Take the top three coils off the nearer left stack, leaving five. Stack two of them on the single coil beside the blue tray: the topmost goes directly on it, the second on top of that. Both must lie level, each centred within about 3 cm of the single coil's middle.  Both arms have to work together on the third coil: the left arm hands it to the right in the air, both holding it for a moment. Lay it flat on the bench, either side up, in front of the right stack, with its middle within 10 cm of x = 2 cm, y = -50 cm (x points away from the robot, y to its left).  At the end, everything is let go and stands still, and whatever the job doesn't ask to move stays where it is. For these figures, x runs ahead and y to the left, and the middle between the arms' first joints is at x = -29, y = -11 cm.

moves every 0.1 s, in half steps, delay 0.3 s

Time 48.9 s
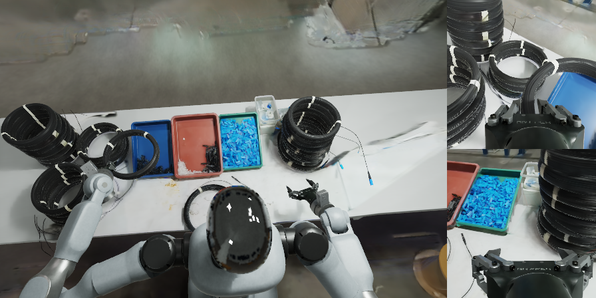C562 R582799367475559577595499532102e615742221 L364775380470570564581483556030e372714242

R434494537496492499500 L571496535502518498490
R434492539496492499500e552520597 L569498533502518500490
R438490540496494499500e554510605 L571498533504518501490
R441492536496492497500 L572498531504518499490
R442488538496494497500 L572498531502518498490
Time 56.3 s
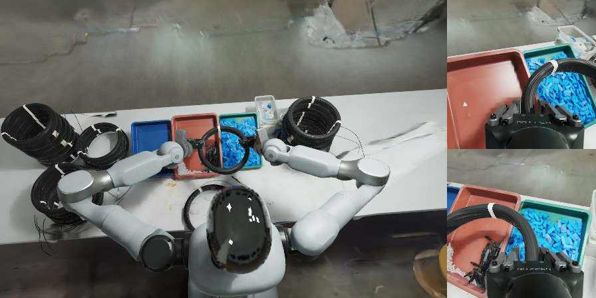C562 R520788421462569562589508545034e631720336 L473787418537570562592482465030e378703319

L496502501
L496502501
L496502501
L496502501
L496502501
L496502501
L496502501
L496502501
L496502501
L496502501
L496502501
L496502501
L496502501
L496502501
L496502501
L496502501500500500537
L496502501500500500537
L496502501500500500531
R492494499502500500470 L503504494500502500512
R491486503502500502469 L505504493
R490490500502498502469 L505506493
R494492501 L503504494
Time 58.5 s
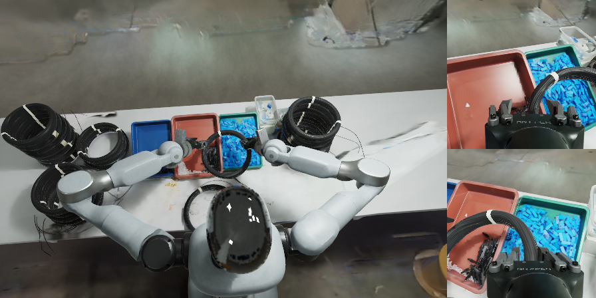C562 R522790420464570562589507545033e631720336 L472786419536569562592482466064e378703318

R498496502 L503504496
L497478485
L490452476
R511504494 L483436471
R521510485500502502490 L478440464502498502500
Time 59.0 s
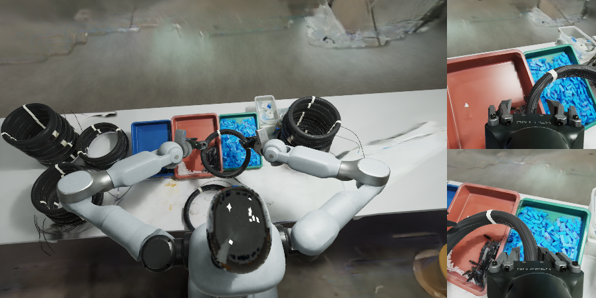C562 R521789420463569562589508545033e631720336 L472786418537569562592482465065e377703317

R523516484 L482456466
R534526471496502501490 L478476464502498502500
R547532464495502503490 L461494456501496504500
R558538460495502503490 L456506451503496507500
R558538458495502503490 L458512452503496507500
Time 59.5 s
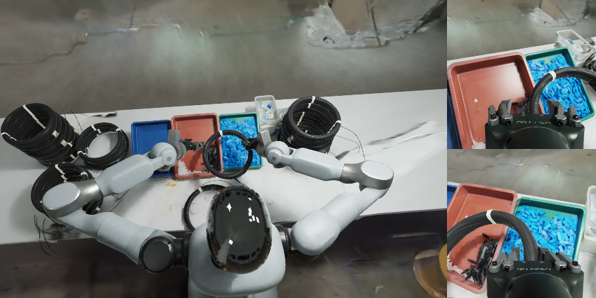C562 R524789419463568563589508544033e633720333 L468775411535570562593483466065e373700308

R557536455495504503490 L458516452501494506500
R557538455495504503490 L456514453501494506500
R554538457495502503490 L458514452501494504500
R556538457493502503490 L456514451503494505500
R558536458495504503490 L456516451503496507500
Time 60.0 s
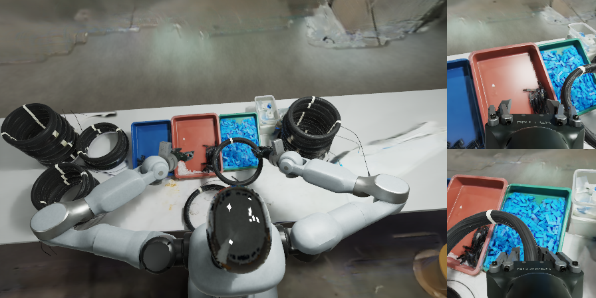C562 R538796410461568562590513542033e642719317 L454777398527571565595490471065e367705290

R560534460495504503490 L458520450501496506500
R560536458495502503490 L458518452499494506500
R560536460495502503490 L458518452499494504500
R564538461494504501490 L458516454501494504500
R566536463496504501490 L456518451501494506500
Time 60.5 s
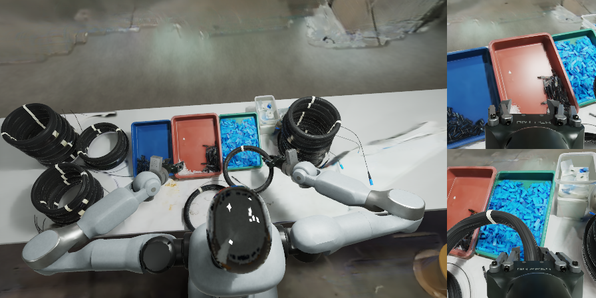C562 R552803401460568562590517540033e647715302 L442781386520571568597496476065e366710270

R566534463498504502490 L477510471
R568536463496504501490 L498504489
R568536463494504501490
R567534465496504501490
R567534465
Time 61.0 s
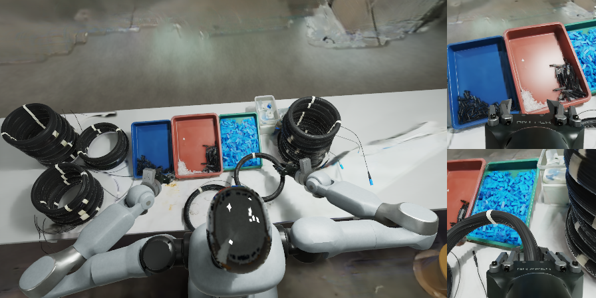C562 R565809394460568562590519538033e650711290 L432785377513571569598500481065e368714253

R570534464496504499490
R571534466496506499490
R569532466
R569532466e498476487
R571532466496504499490e499476494
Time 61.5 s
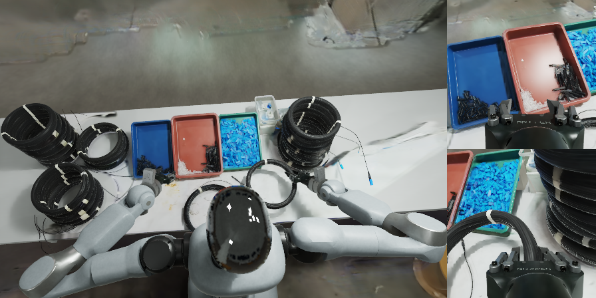C562 R582816386460568562591520536033e650707281 L433785377514571569598500481065e368714253

R547524478
R540520479 Le499488504
R540516481 Le499488504
R549520478
R532518481
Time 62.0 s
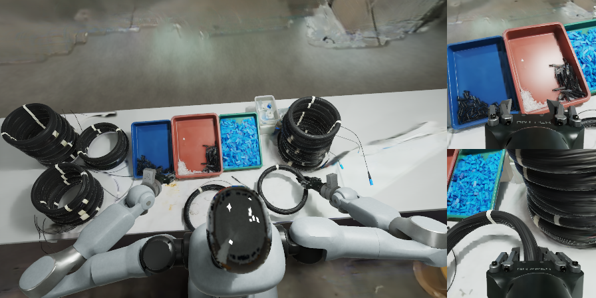C562 R596821381462568562592521534033e650703278 L433785377514571569598500481065e368713253

R523514484
R522514482498502502490
R526516482
R523514484
R519512485
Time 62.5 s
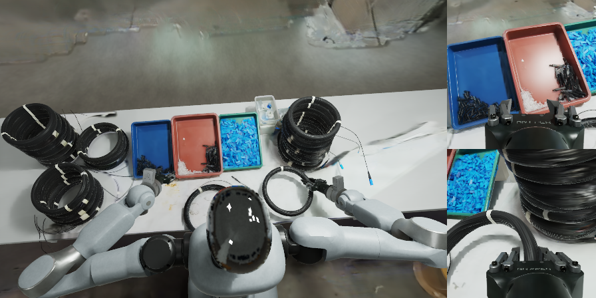C562 R602823379462568563592521534033e649702277 L432784377513571569598500481065e368712254

R517512485
R515512484
R517510487
R517510487
R512508488
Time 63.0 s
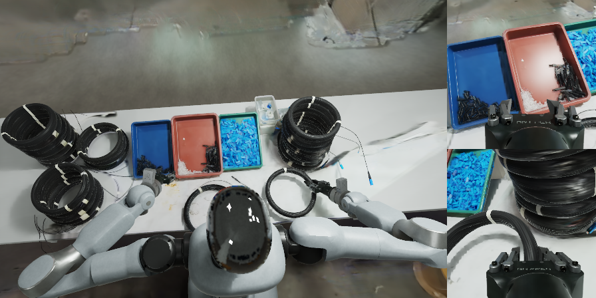C562 R606824377462568563592521533033e649701277 L433784377514571569598500481065e368712254

R506508487
R504508489
R504508489
R504506491
R504506491
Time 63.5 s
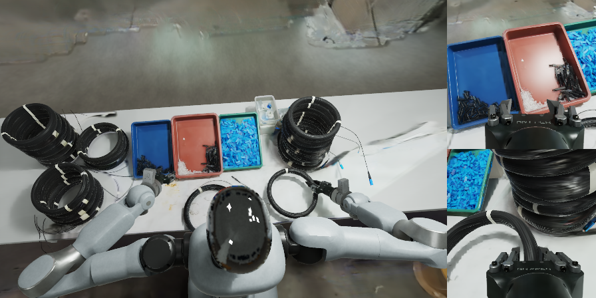C562 R608825377462568563592521533033e649701276 L433784377514571569598500481065e368712254

R503506492
R503504494
hold
hold
hold
R502518500500502498490
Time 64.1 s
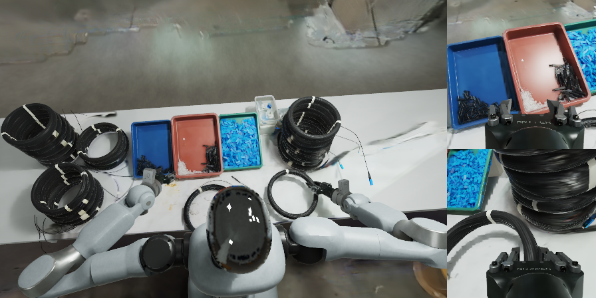C562 R608826375462569562592521533033e649701277 L433784377514571569598500481065e368712254

R504534503501502496490
R500542502
R500536502501500496490
R502532500
R502524500
R502520502
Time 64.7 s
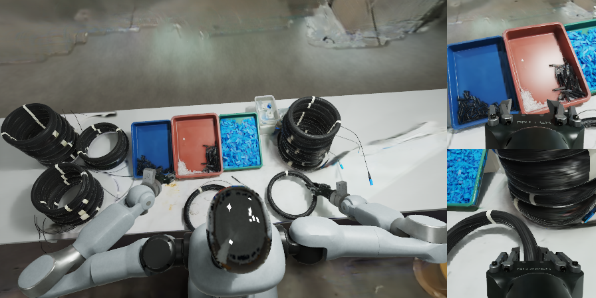C562 R609832376464569563593519532033e650704280 L433784377514571569598500481065e368712254

R502514500
R500512498
R500514498
R500516498
R500516498
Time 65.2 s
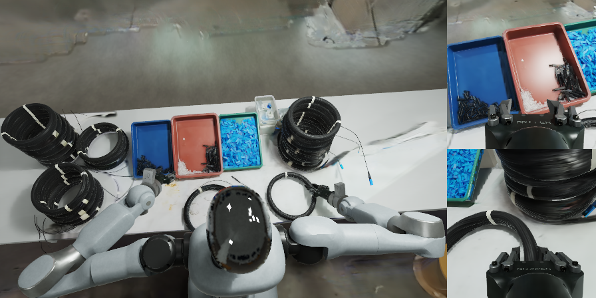C562 R610836376465569563593519532032e650707283 L433784377514571569598500481065e368712254

R500516498
R500512498
R500508498500500498529
R498504500500500498529
R498504498498498498525
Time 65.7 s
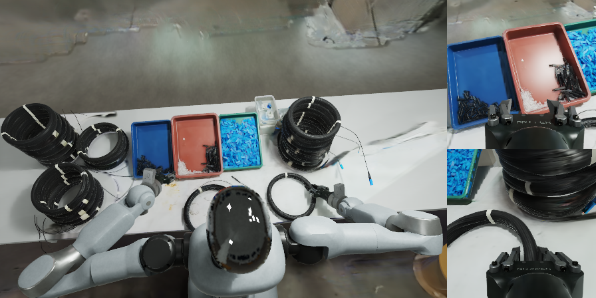C562 R610839376465569563593519532031e650708285 L433784377514571569598500481065e368712254

R499506496498498498509
hold
hold
hold
hold
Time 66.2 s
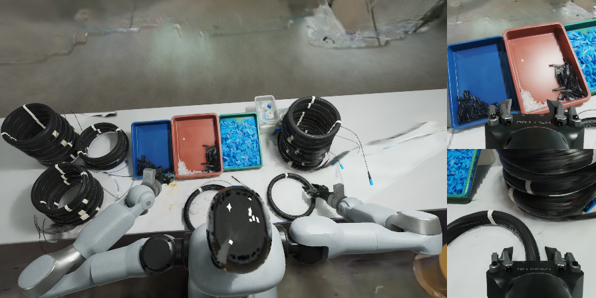C562 R610839376465569563593518532059e650708285 L433784377514571569598500481065e368712254

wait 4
R501474496
R501446494
R510410492505500495500
R513392482508500487500
R526390470510502477500
R529394465513500474500
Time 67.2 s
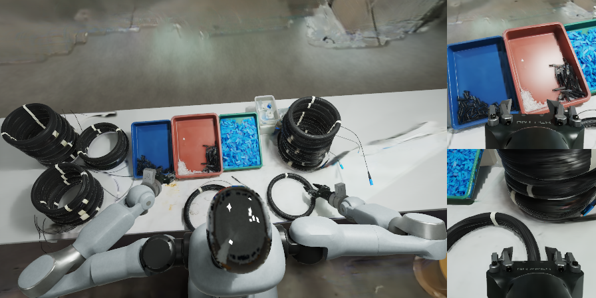C562 R610835375466570562593517532059e650705282 L433784377514571569598500481065e368712254

R514436478509500485500e479442460
R501478494e492474499
R496498499
R499496504
R499496504
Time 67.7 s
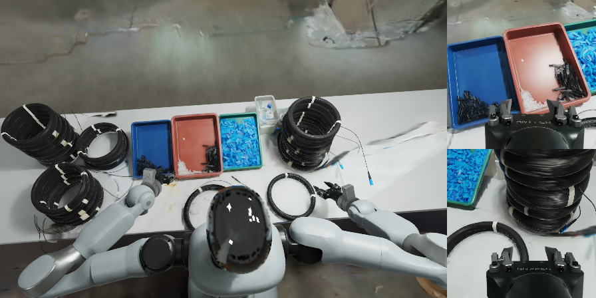C562 R616813368478570567595499532059e645688263 L433784377514571569598500481065e368712254

R499496504
hold
hold
hold
hold
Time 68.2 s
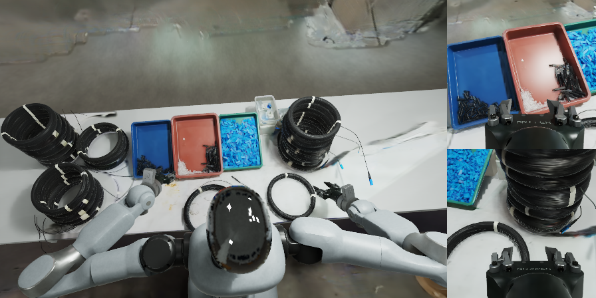C562 R616812368477570568595499533059e645687263 L433784377514571569598500481065e368712254

hold
hold
hold
hold
hold
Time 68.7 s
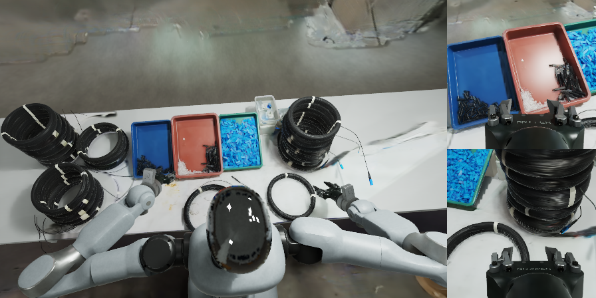C562 R616812368477570568595499532059e645687263 L433784377514571569598500481065e368712254

hold
hold
hold
hold
hold
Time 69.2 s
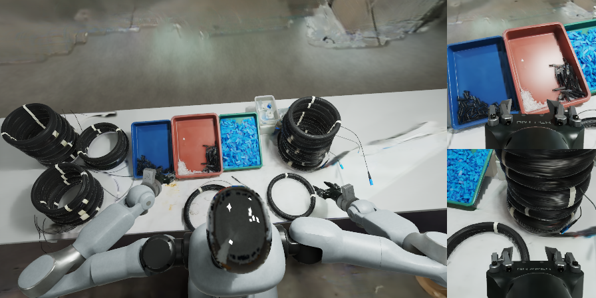C562 R616812368477570568595499532059e645687263 L433784377514571569598500481065e368712254

done
